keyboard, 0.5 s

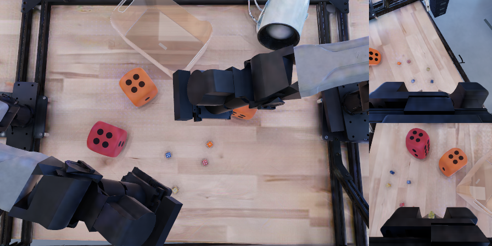R 56 586 105, -46 89 -3, -5 1 100, 14. L -96 549 -87, 43 88 -21, -45 0 -89, 44. Camera 695, -1 99 12, 100 1 0

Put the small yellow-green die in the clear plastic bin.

R> a23 r24 w52 e10 j1 x6 L> f31 s1
